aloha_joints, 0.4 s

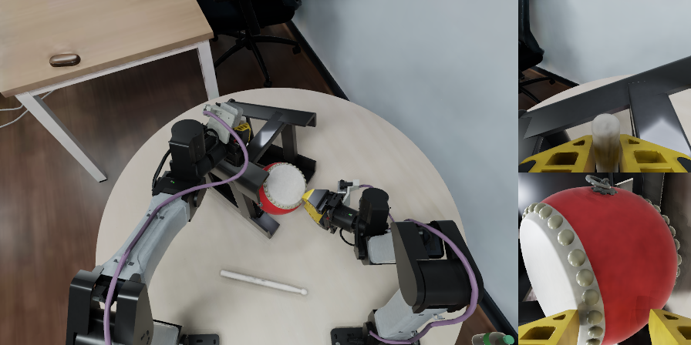R joints 0 99 22 52 -52 69, 333 -104 84, 57 78 -26, -15 -21 -96, 40. L joints -14 87 61 12 22 5, 444 56 277, 78 -58 -23, -59 -80 0, 13. Camera -34 17 889, 50 0 -87, -4 -100 -2
[-0.240, 1.520, 1.064, 0.205, 0.382, 0.089, 0.13, -0.008, 1.730, 0.377, 0.909, -0.904, 1.213, 0.43]

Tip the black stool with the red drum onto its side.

[-0.243, 1.520, 1.064, 0.199, 0.379, 0.088, 0.00, -0.008, 1.730, 0.377, 0.909, -0.904, 1.213, 0.42]
